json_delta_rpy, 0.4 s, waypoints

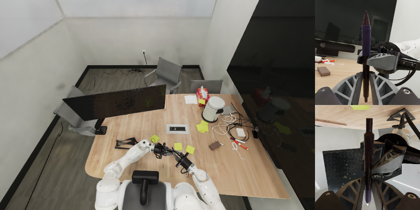R 329 -171 214, 68 74 2, -74 68 1, 9. L 329 -164 180, -23 -97 10, -95 25 17, 9. Camera -68 -68 1246, 65 4 -76, 6 -100 -1

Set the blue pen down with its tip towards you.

{"right": {"position": {"x": 0.1, "y": 0.2, "z": -0.3}, "rotation": {"roll": 0.0, "pitch": 0.0, "yaw": 0.1}, "grip": 0.44}, "left": {"position": {"x": 0.1, "y": 0.0, "z": -0.3}, "rotation": {"roll": 0.4, "pitch": -0.1, "yaw": 0.2}, "grip": 0.00}}
